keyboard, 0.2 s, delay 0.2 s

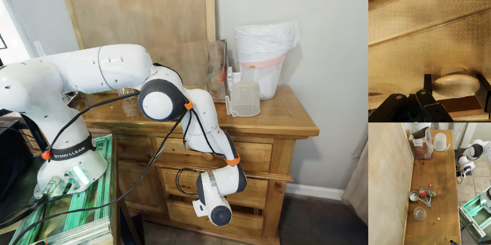R 44 749 650, -4 59 80, 87 41 -26, 48. Camera 349, -5 46 89, 99 11 0

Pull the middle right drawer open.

> a11 s37 x41
